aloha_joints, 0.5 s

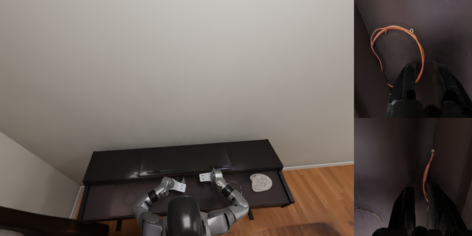R joints -33 -55 36 -6 -23 34 63, 291 -212 35, 27 4 -96, 96 0 28, 12. L joints -44 36 -53 -13 25 36 -68, 255 20 31, 13 -35 -93, -89 37 -26, 16. Camera -87 17 1072, 68 -3 -73, -7 -100 -3
[-0.776, 0.623, -0.927, -0.229, 0.442, 0.624, -1.190, 0.20, -0.571, -0.964, 0.628, -0.108, -0.397, 0.592, 1.103, 0.15]

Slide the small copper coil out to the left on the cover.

[-0.764, 0.618, -0.931, -0.217, 0.443, 0.616, -1.180, 0.20, -0.561, -0.955, 0.627, -0.105, -0.408, 0.593, 1.082, 0.14]
